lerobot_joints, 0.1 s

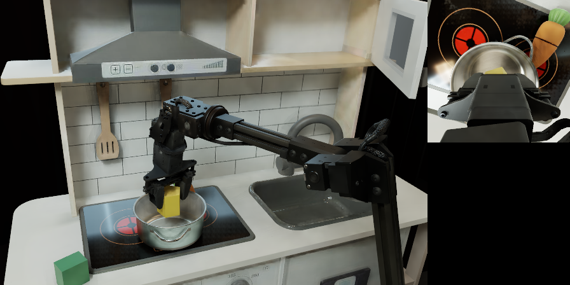R joints 25 17 -17 -3 82 9, 356 160 71, 15 3 -99, 28 -96 1, 38. Camera -198 339 417, 83 -39 -39, -41 -91 3
{"j1.pos": 25.4, "j2.pos": 17.1, "j3.pos": -16.8, "j4.pos": -2.9, "j5.pos": 81.6, "j6.pos": 8.8, "grip.pos": 74}

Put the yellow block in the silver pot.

{"j1.pos": 24.9, "j2.pos": 17.0, "j3.pos": -13.1, "j4.pos": -2.7, "j5.pos": 78.2, "j6.pos": 8.7, "grip.pos": 0}
